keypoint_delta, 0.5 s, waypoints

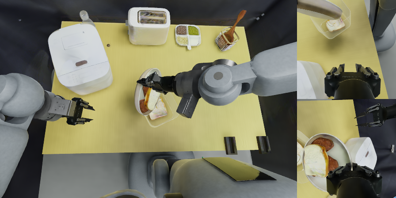R -1 552 209, -67 69 28, -66 -72 21, 6. L -185 637 101, 30 95 4, -14 9 -99, 35. Camera 846, 6 96 26, 100 -6 0

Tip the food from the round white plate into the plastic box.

R499497500494495503502503500 L500500500499501496501500505
